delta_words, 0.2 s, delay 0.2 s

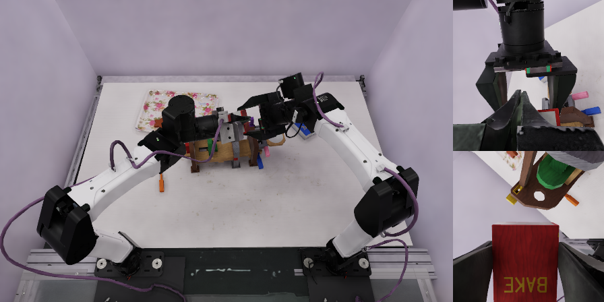R 59 691 533, -57 71 41, 23 62 -75, 62. L 57 628 487, 96 6 26, 16 64 -75, 0. Camera 952, 0 85 53, 100 0 0

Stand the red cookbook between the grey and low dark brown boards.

R right 2 up 2 near 3 tipleft 1 close 41 L left 9 down 19 away 10 tipnear 3 ccw 4 tipleft 2
